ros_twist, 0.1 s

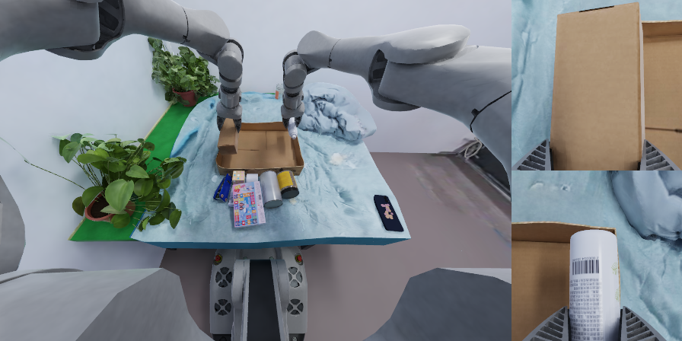R 714 -172 158, 35 -21 -91, -3 -98 22, 44. L 650 153 183, 27 18 -95, 2 -98 -18, 79. Base. Head 0 54. Camera 50 26 648, 59 -1 -80, 0 -100 1

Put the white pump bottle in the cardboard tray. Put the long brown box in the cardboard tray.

right_twist: {linear: {x: 0.000, y: 0.000, z: 0.000}, angular: {x: 0.00, y: 0.00, z: 0.00}}
right_gripper: {position: 0.039}
left_twist: {linear: {x: 0.000, y: 0.000, z: 0.000}, angular: {x: 0.00, y: 0.00, z: 0.00}}
left_gripper: {position: 0.074}
cmd_vel: {linear: {x: 0.047, y: -0.005}, angular: {z: 0.00}}
head: {pan: 0.00, tilt: 0.00}
